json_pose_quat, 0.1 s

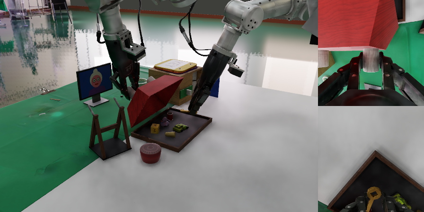R 337 -65 56, 33 22 -92, -61 80 -2, 27. L 507 83 133, 7 -35 -94, 19 93 -33, 31. Camera -96 820 501, 50 -76 -40, -84 -55 0
{"right": {"position": [0.337, -0.065, 0.056], "rotation": [0.194, -0.315, 0.927, 0.053], "gripper": 0.027}, "left": {"position": [0.507, 0.083, 0.133], "rotation": [0.051, 0.089, 0.980, -0.172], "gripper": 0.031}}

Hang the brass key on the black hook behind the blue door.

{"right": {"position": [0.343, -0.080, 0.060], "rotation": [0.175, -0.394, 0.902, 0.010], "gripper": 0.000}, "left": {"position": [0.507, 0.082, 0.133], "gripper": 0.000}}
